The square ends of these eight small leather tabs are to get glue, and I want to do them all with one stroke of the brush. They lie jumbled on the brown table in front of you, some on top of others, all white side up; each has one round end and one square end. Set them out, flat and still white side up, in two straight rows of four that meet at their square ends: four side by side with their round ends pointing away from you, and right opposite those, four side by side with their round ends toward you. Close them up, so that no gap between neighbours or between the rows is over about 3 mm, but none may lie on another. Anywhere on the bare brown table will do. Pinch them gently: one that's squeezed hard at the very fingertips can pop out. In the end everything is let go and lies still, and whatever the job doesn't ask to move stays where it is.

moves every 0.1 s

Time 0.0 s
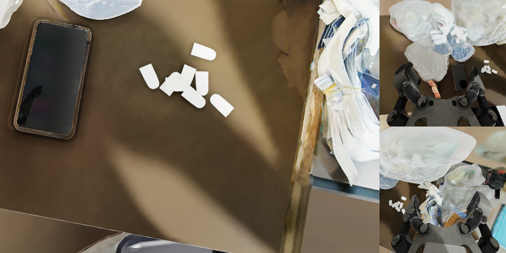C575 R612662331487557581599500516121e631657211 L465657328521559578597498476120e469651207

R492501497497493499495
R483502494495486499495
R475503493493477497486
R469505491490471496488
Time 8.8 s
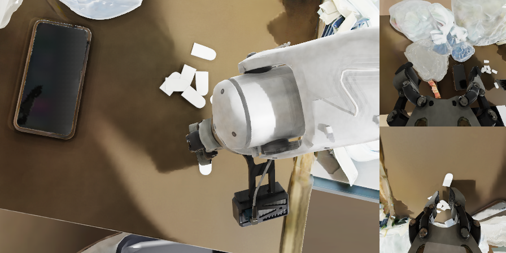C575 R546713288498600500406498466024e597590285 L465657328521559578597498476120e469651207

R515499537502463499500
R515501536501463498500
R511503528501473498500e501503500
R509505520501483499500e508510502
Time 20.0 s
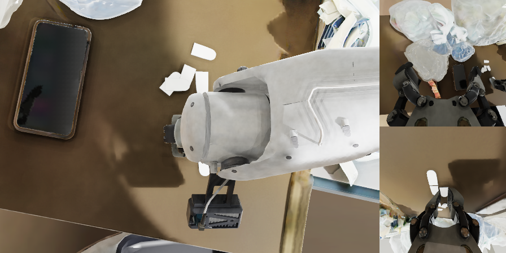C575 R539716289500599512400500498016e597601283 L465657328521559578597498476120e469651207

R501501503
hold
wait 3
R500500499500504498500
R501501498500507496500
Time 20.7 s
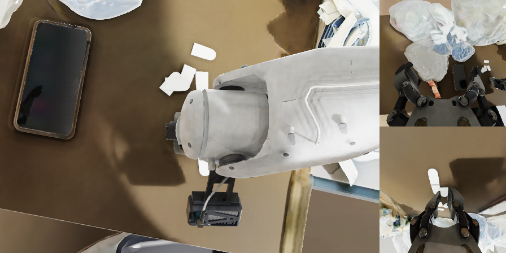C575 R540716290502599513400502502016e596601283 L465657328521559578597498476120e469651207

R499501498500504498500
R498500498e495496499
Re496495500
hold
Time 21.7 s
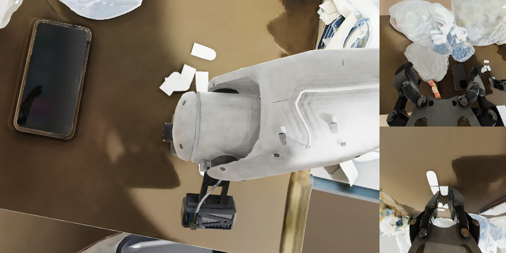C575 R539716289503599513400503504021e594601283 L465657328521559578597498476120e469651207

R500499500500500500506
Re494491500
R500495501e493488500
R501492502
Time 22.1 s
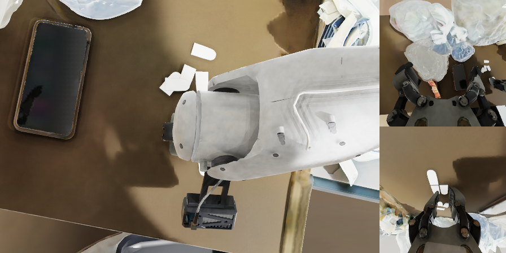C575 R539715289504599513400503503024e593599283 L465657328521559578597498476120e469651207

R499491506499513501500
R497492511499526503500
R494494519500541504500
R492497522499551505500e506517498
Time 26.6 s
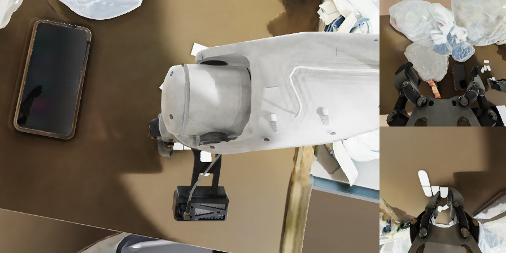C575 R534716289500600500400500498016e593602282 L465657328521559578597498476120e469651207

R499501502e495496499
R498501501e495496499
R499499502
R499499502
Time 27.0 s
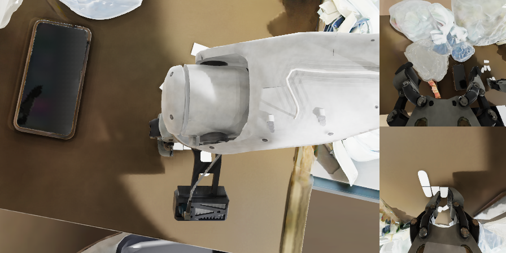C575 R534716289500600500400500498016e592601282 L465657328521559578597498476120e469651207

R498499501
R498499501
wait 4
R500501500
R501502500501499499500
R501502500
R501501499
hold
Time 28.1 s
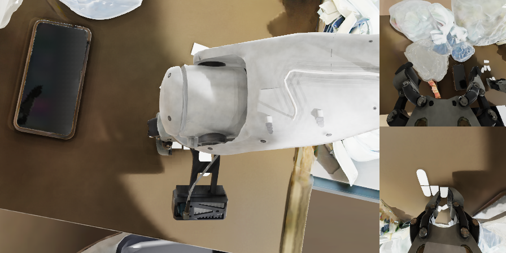C575 R534716289500600501400500497016e591602282 L465657328521559578597498476120e469651207

hold
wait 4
R500501499500500500509
R500501499500500500509
R500499499500500500506
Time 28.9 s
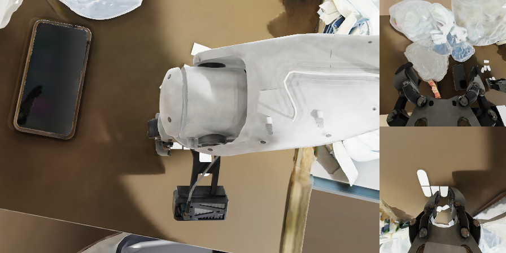C575 R534717289501600502400501497023e591601282 L465657328521559578597498476120e469651207

hold
R500495501e496490500
R500491501e496487501
R503490512500489500500
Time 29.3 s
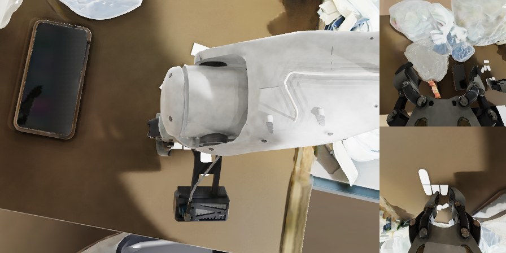C575 R534715289500600500400500494024e590598282 L465657328521559578597498476120e469651207

R506491521500479500500
R513493537502468500500
R515495543501459500500
R519497548502458498500e500497500
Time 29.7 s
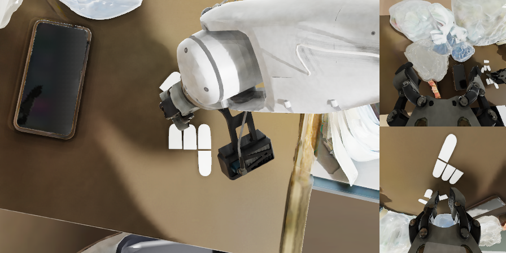C575 R537712302499600500417499445024e586592281 L465657328521559578597498476120e469651207

R518498548502458499500e505507501
R515502541500462500500
R515504539501464499500
R511505530501473499500
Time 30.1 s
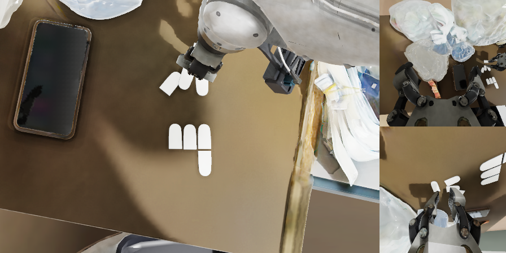C575 R542713318499600500460499408024e587596281 L465657328521559578597498476120e469651207

R509506521501482499500e506520499
R504505509500491500500e507514501
R499503501
R499501499
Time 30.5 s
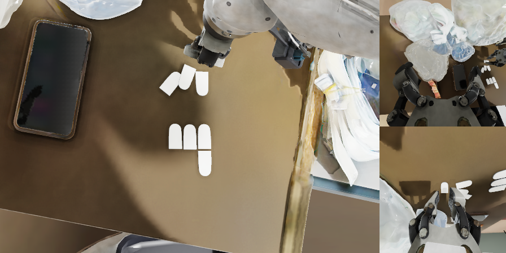C575 R543714322499600500471500404024e588601281 L465657328521559578597498476120e469651207

R499500499
hold
R499505498
R500510498
R501510499
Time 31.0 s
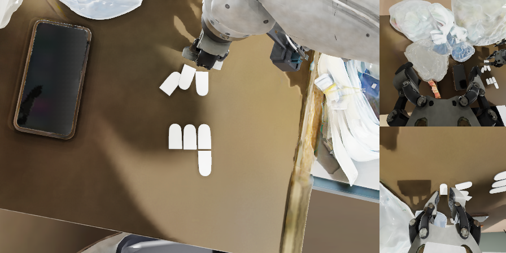C575 R543716322499600500470499404024e588602280 L465657328521559578597498476120e469651207

R501507500
R500503501501499500489
R500501500500499500489e506505501
R500501499500499500493e506505501
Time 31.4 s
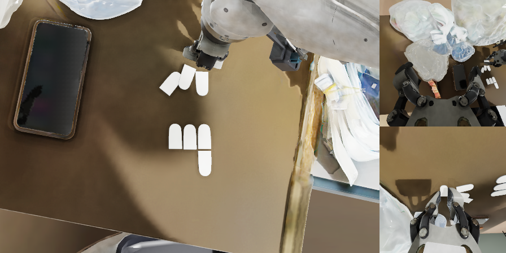C575 R543717322499600500472500404016e588604280 L465657328521559578597498476120e469651207

hold
hold
hold
R500496499
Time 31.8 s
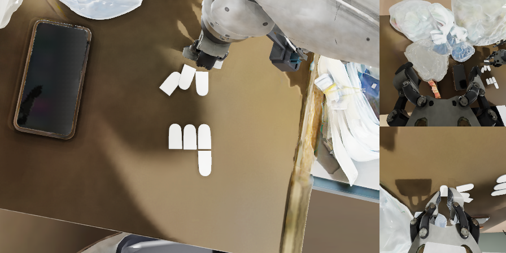C575 R543717322499600500472500404016e589604280 L465657328521559578597498476120e469651207

R500492499
R499489488500511500500
R497488477500521500500
R493490457499531500500
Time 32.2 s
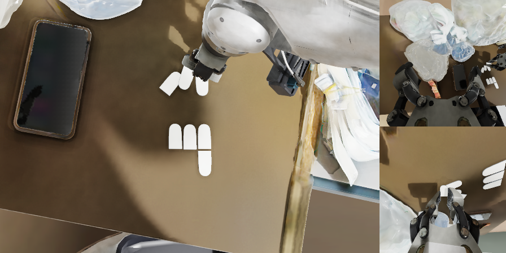C575 R543714315500600501449501414016e593599283 L465657328521559578597498476120e469651207

R491492448500540500500e527495508
R490495440498541501500e530510506
R487497438498543503500
R488501442498540502500
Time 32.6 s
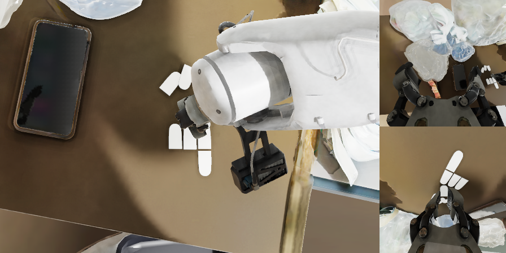C575 R541713294502600503408503461016e602602284 L465657328521559578597498476120e469651207

R488504444498536503500
R490507457498528503500e497510497
R496508469500523500500
R500507482500513499500
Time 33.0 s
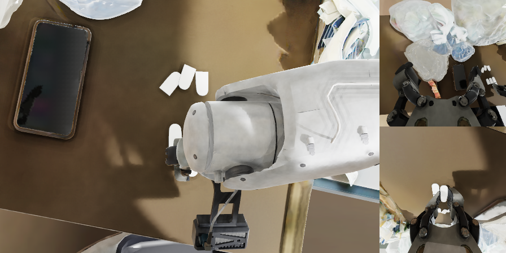C575 R539716279500600501400500497016e604609283 L465657328521559578597498476120e469651207

R498505491e491494501
R498501502e490488502
R500498506
R500498504
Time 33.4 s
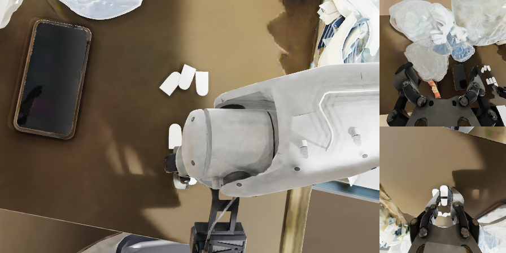C575 R540717277500600500400500498016e602608283 L465657328521559578597498476120e469651207

R498499502
R498499501
R498499501
R499499501
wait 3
R500501506500499500500
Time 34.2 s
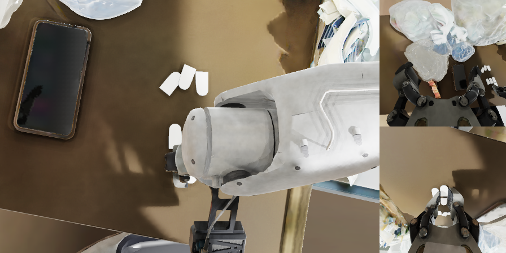C575 R539716278500600500400500498016e602608283 L465657328521559578597498476120e469651207

R501502511
R502501511e492489502
R501500504e493490501
R502499502
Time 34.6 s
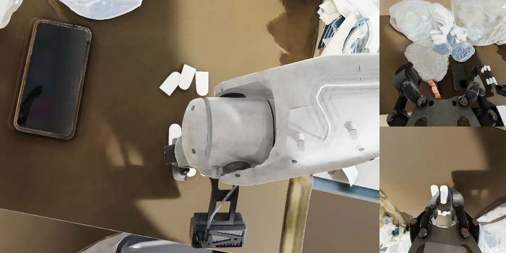C575 R539717280499600500400499497016e600605283 L465657328521559578597498476120e469651207

hold
hold
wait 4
R500500500500499500509
R500500500500499500509
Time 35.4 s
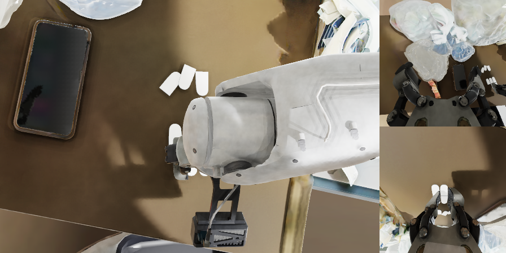C575 R540717281500600500400500497020e600604283 L465657328521559578597498476120e469651207

R499499500500499500506e489488501
Re486484501
R501495502
R502492501
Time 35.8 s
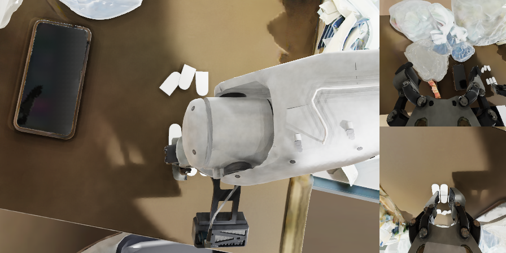C575 R540716280500600500400500496024e597601284 L465657328521559578597498476120e469651207

R499490512500505501500
R499489524500509501500e493481501
R498493541501513501500e491484500
R499496553502515500500
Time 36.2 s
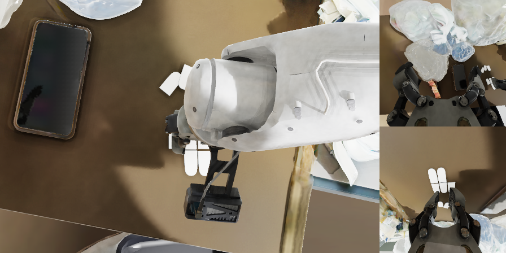C575 R539712292499600500400499510024e597598284 L465657328521559578597498476120e469651207

R499500556501518501500
R497502553500518502500
R496503539500513502500
R496503527501509502500
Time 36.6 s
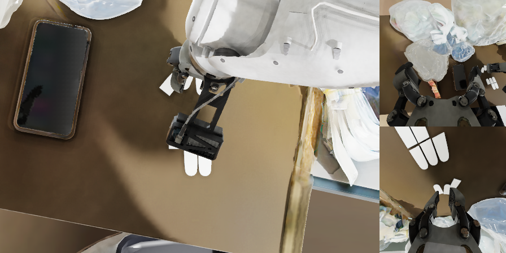C575 R540713310499600501405499531024e595601283 L465657328521559578597498476120e469651207

R495502511501504501500
R495500503e491496498
R494499500
R495497503
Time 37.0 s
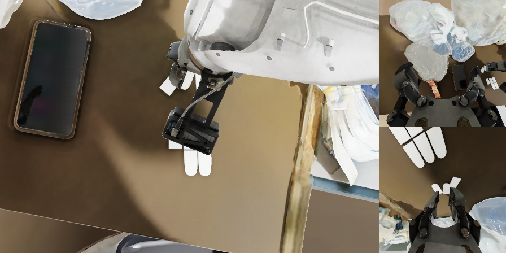C575 R540714312499600501406499533024e593602282 L465657328521559578597498476120e469651207

R495497503
R495497502
R497498501
R498499501
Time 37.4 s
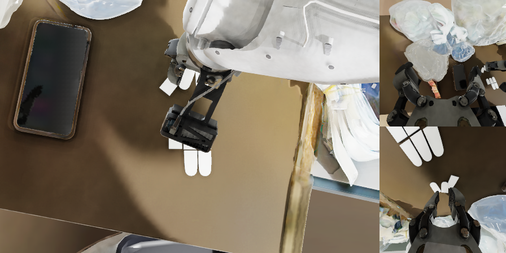C575 R539714312498600501406498533024e593601282 L465657328521559578597498476120e469651207

hold
hold
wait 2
R497505497501500503500
R494509494502500506500
